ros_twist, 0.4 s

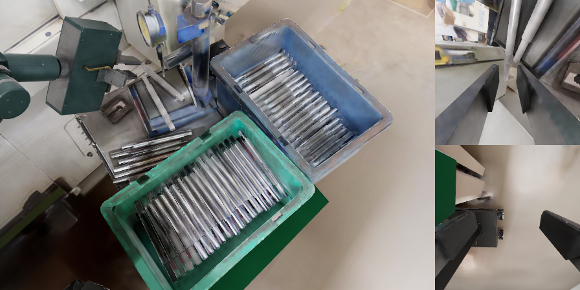R 426 -415 173, -1 1 -100, 3 -100 -1, 80. L 611 267 80, 70 -21 -68, -68 7 -73, 21. Camera 289 -81 668, 39 19 -90, 46 -89 1

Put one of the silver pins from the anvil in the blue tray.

right_twist: {linear: {x: 0.000, y: 0.000, z: 0.000}, angular: {x: 0.00, y: 0.00, z: 0.00}}
right_gripper: {position: 0.080}
left_twist: {linear: {x: 0.009, y: 0.012, z: -0.004}, angular: {x: 0.16, y: -0.15, z: -0.16}}
left_gripper: {position: 0.020}
